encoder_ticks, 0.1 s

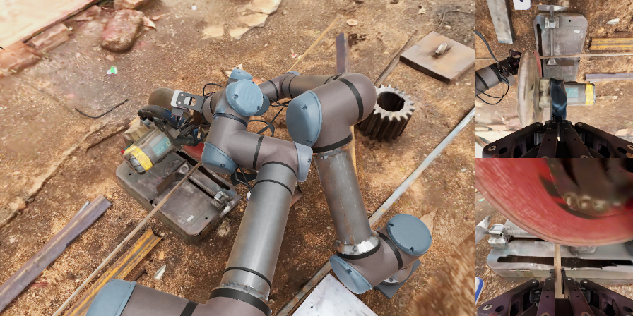R joints 77 -48 87 -112 -55 63, 673 -189 112, -10 61 -79, 99 17 0, 12. L joints 32 -75 85 -117 -54 -61, 592 -77 453, 64 10 -76, -15 99 0, 0. Camera 0 272 1277, 42 -37 -83, -67 -74 0
2925,1503,3033,771,1427,2766,12,2407,1193,3012,713,1434,1359,0

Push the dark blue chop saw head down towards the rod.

2925,1503,3033,771,1427,2766,0,2403,1188,3024,709,1434,1354,0
